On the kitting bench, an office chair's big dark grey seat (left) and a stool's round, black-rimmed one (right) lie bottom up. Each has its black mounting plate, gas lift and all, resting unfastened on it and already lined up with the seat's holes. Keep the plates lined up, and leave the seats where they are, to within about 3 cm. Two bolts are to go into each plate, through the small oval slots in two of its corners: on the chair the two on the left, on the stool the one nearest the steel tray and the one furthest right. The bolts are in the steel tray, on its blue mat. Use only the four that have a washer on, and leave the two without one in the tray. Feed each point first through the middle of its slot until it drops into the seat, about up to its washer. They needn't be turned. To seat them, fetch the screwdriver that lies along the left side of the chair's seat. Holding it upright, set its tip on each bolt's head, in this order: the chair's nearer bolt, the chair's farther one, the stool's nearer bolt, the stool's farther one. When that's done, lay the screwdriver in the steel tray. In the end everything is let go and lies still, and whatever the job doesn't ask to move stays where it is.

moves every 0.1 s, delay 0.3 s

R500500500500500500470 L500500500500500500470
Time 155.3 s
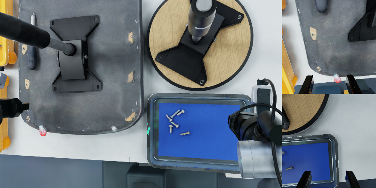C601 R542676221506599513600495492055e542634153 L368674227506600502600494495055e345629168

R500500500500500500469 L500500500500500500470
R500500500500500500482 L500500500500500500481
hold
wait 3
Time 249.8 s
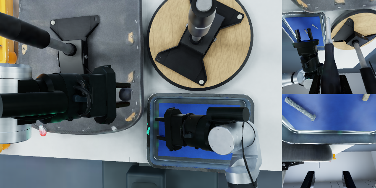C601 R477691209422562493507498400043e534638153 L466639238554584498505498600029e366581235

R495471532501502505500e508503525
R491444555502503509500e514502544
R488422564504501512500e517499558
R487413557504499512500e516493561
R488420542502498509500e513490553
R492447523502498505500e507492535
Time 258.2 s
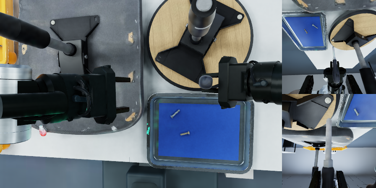C601 R510663245418557500500500400022e562615182 L466639238554584499504499600055e366581235

hold
R502500508500503499490e499501502
R510501529502510497490e495506507
R520502555505520495490e488513512
R530500573506528496490e483518517
R537498579505533498490e479519521
R540497576503535501490e477518523
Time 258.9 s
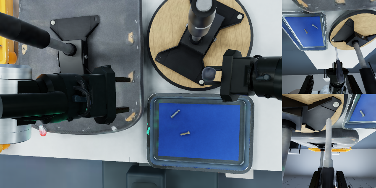C601 R513663253421560509490502401022e560617184 L466639238554584499504499600055e366581235

R538500566501534505490e476516523
R533504552499530507490e477513521
R523506535498523506490e481510517
R512504521498514504490e487506510
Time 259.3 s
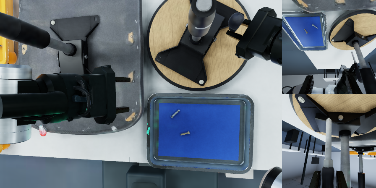C601 R531663286438560551440506420022e551624192 L466639238554584499504499600055e366581235

R504501509500505502490e495502505
R501499503
hold
hold
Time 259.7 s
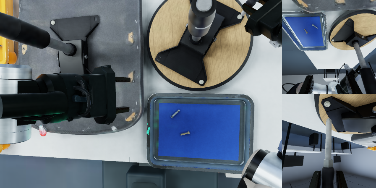C601 R537665296447558562424500435022e546628197 L466639238554584499504499600055e366581235

hold
R500511501e497501503
R502530501e493502507
R501536500e493502508
R499520499e496501505
R499504500
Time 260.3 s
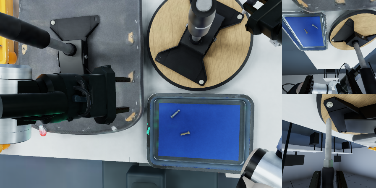C601 R538668296448557563424501435022e545628198 L466639238554584499504499600055e366581235

R499504498
R499504498
R499504498
R499504498
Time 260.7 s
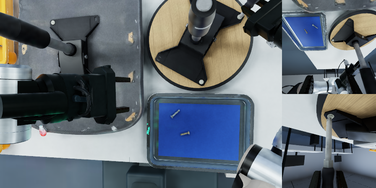C601 R538674297447557563423501436022e543628199 L466639238554584499504499600055e366581235

R499503498
R499503498
R499503498
R499503498
R499503498
R499503498
R499503498
R499503498
R499497499e501500499
R499485499e503499496
R500479499e505499496
R502483502e503498498
R502493501
R501497501
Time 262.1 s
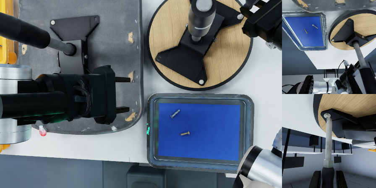C601 R537672296447558562424499435022e544628199 L466639238554584499504499600055e366581235

R501496502
R501496502
R501496502
R501496502
R500497502
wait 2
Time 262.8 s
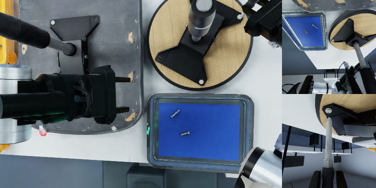C601 R538669296447558562424500435022e544628198 L466639238554584499504499600055e366581235

hold
R499498499499499499490e502498500
R495496495496496495490e507494499
R490495487491492490490e513489498
R486499478487489486490e518484497
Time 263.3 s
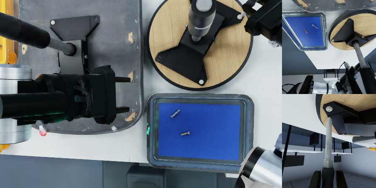C601 R538669296447558562424500435022e545627198 L466639238554584499504499600055e366581235

R484505467483487482490e522480495
R484513453479487478490e524476493
R488520441477488476490e524473492
R496526430476490475490e523472491
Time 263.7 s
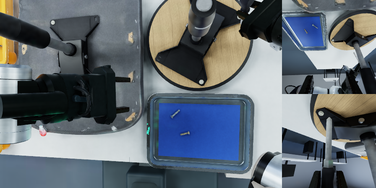C601 R533667290451573547432501427022e550622197 L466639238554584499504499600055e366581235

R504528423477492475490e521472491
R511524423479494477490e518474491
R515518429482496481490e514477492
R515512444486497485490e510482494
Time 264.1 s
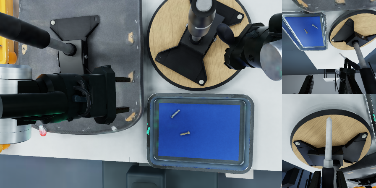C601 R529676261479597509443495418022e560611194 L466639238554584499504499600055e366581235

R511507465491498491490e505489497
R505503486497499496490e502496499
R502501497
R501501498
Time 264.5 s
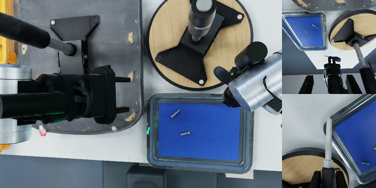C601 R534681240499599489445491417022e565603192 L466639238554584499504499600055e366581235

hold
hold
hold
hold
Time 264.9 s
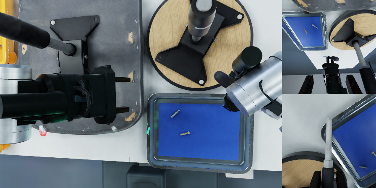C601 R535681238501599488445491417022e565603192 L466639238554584499504499600055e366581235

hold
R499502497499501500490e499502501
R494509490496503498490e497506504
R486517480493504496490e493511507
R479522472491505495490e490516510
R476524467490505493490e487518512
R475524463490505490490e484519515
R476522462491504488490e482519516
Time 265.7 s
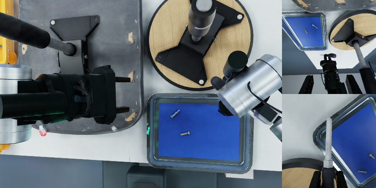C601 R532686231505598481440488421022e563605193 L466639238554584499504499600055e366581235

R479518463493502487490e480518516
R483514467495500487490e480516516
R487511473497499487490e481514515
R491508479499498489490e483511513
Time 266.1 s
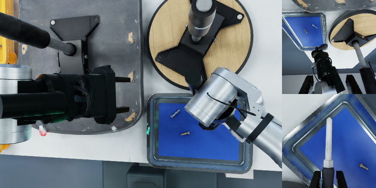C601 R523696216519592467431488428022e557613199 L466639238554584499504499600055e366581235

R494505485500498491490e487508510
R497502492500498495490e492504506
R498500498e497501502
hold
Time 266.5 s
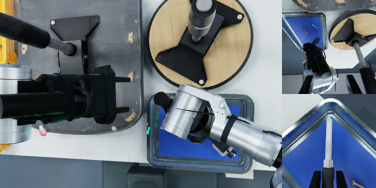C601 R519700205535586464430498429022e550618204 L466639238554584499504499600055e366581235

hold
hold
hold
hold
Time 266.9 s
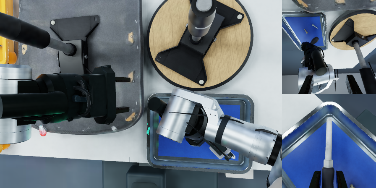C601 R518700204538585464431500428022e548619205 L466639238554584499504499600055e366581235

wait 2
R499511500502500501490e499503498
R500531501504500503490e496509494
R502535498502500503490e496510492
R503518496e498506496
R501504498
R501502498
R501502498
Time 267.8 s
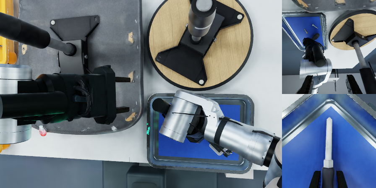C601 R518710204535588468431501427022e548621203 L466639238554584499504499600055e366581235

R501502498
R500502498
R500502498
R501502498
R501502498
R501502498
R501502498
R501502498
R500502498
R500502498
R501502498500500500522
R501502498500500500522
R501501498500500500518
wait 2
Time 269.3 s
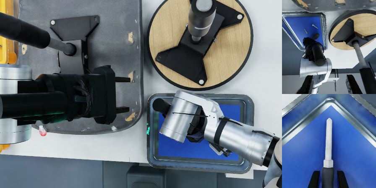C601 R518710204535588468431501427040e547622203 L466639238554584499504499600055e366581235

hold
hold
hold
hold
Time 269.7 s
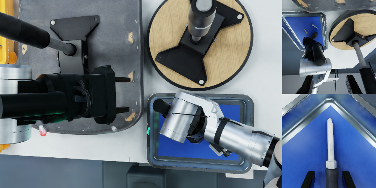C601 R518710204535588468431501427043e548622203 L466639238554584499504499600055e366581235

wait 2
R496487503e502496503
R490457508500501500500e507486509
R488433513e510477513
R493443511501498501500e509480510
R498474505e504490505
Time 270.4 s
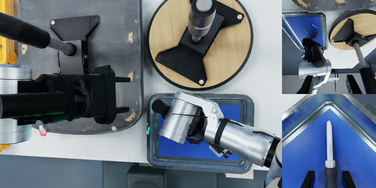C601 R516703204535588467430500428043e549619204 L466639238554584499504499600055e366581235

R500494501
hold
hold
hold
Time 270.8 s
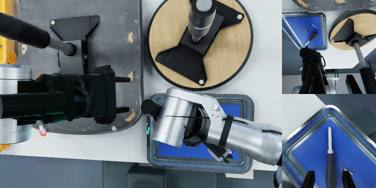C601 R515689207535588468432500427043e551614207 L466639238554584499504499600055e366581235

hold
hold
hold
hold
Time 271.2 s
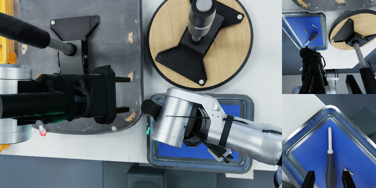C601 R515688207535588468432500427043e551614207 L466639238554584499504499600055e366581235

hold
hold
hold
hold
